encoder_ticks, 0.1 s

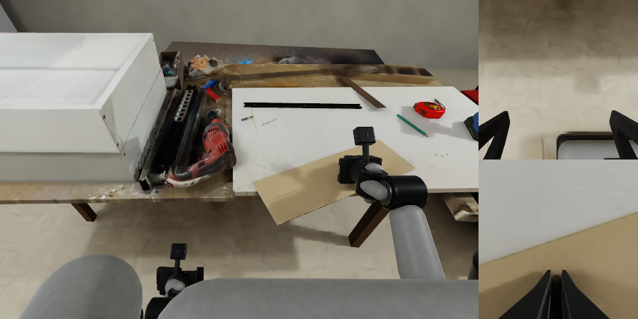R joints 21 17 8 -139 12 57 -3, 530 -240 16, 83 3 -55, 4 -100 0, 10. L joints 42 20 2 -106 5 21 -2, 335 232 -287, 63 1 -77, 0 -100 -1, 89. Torso joints 584. Base. Camera 64 60 506, 70 0 -72, 1 -100 0
2289,2236,2135,471,2182,2701,2019,10,2525,2271,2076,839,2108,2291,2030,89,584,0,0,2048

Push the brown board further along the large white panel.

2289,2236,2139,452,2188,2746,2024,9,2525,2271,2076,839,2108,2291,2030,89,584,0,0,2048
